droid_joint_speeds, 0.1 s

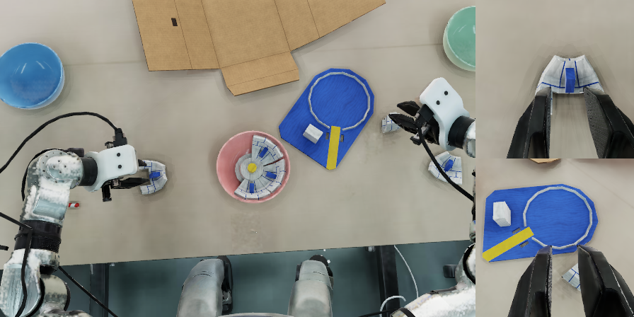R joints -73 -76 81 44 71 6 62, 367 -276 118, 53 54 -65, 71 -71 -1, 20. L joints -49 67 -44 27 -29 -1 -73, 299 179 39, 10 -67 -73, -99 -14 0, 26. Camera 140 12 826, 22 -1 -98, -5 -100 0

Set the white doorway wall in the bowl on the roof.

[0.00, 0.00, 0.00, 0.00, 0.00, 0.00, 0.00, 0.75, 0.06, -0.05, -0.02, -0.08, 0.04, 0.01, 0.18, 0.67]
